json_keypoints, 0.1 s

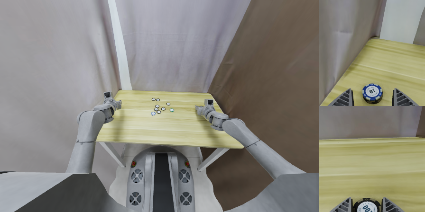R 483 -329 23, 86 -10 -50, -11 -99 -1, 36. L 469 369 81, 83 26 -50, 30 -96 0, 51. Base. Camera -110 25 571, 74 -1 -68, 0 -100 1
{"right": {"points": [379.6, -317.5, 83.4, 486.0, -301.3, 23.5, 479.6, -357.0, 23.2]}, "left": {"points": [369.3, 338.6, 140.6, 479.3, 335.2, 80.9, 458.3, 403.3, 80.8]}, "base": [0.0, 0.0, 0.000]}

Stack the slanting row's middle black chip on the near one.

{"right": {"points": [379.7, -317.1, 83.4, 485.5, -306.1, 23.4, 480.3, -351.2, 23.2]}, "left": {"points": [369.4, 338.7, 140.9, 479.5, 335.1, 81.1, 458.1, 403.9, 81.0]}}
